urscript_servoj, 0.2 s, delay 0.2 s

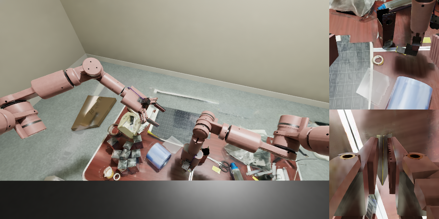R joints -56 93 39 -69 35 86 -86, 272 -105 86, -11 6 -99, 54 84 -1, 8. L joints -133 -79 139 -76 -89 61 63, 424 19 329, -26 -77 -59, -95 32 0, 78. Torso joints 15. Base. Camera 63 0 868, 61 1 -79, 0 -100 -1
servoj([-0.9833, 1.6273, 0.6860, -1.2066, 0.6154, 1.4926, -1.5025]) # right
rq_move(230) # right
servoj([-2.3258, -1.3859, 2.4206, -1.3293, -1.5543, 1.0703, 1.1034]) # left
rq_move(12) # left
set_torso([0.015])
set_base([0.000, 0.000, 0.0000])

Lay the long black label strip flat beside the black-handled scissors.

servoj([-1.1313, 1.3262, 0.6548, -1.6521, 0.6418, 1.5655, -1.2468]) # right
rq_move(234) # right
rq_move(14) # left
